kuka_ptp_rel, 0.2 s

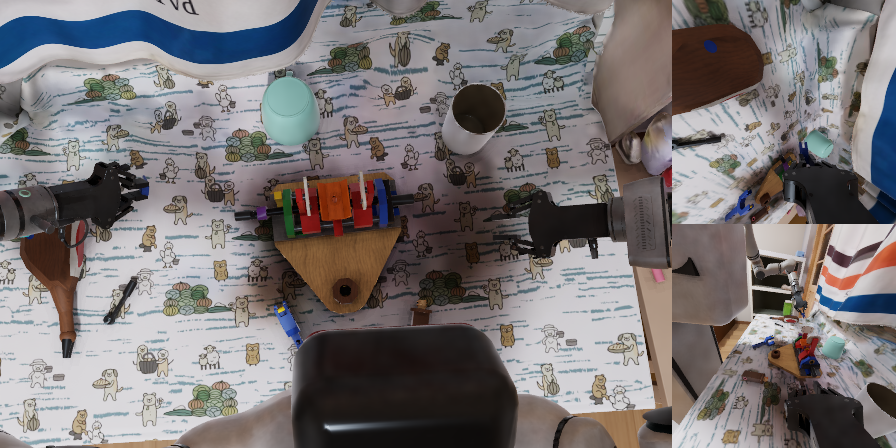R joints 6 87 -81 -71 -78 -97 -287, 257 -211 149, 10 83 -55, 99 -2 14, 22. L joints -10 -87 70 76 96 91 -232, 345 289 140, 32 -59 -74, 79 -26 55, 13. Camera 109 28 964, 20 -1 -98, -7 -100 0

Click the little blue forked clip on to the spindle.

R: GRIP(21.6)
L: PTP_REL {A1 -0.24, A2 -3.85, A3 0.62, A4 0.20, A5 -2.90, A6 2.17, A7 -9.04}
L: GRIP(0.0)
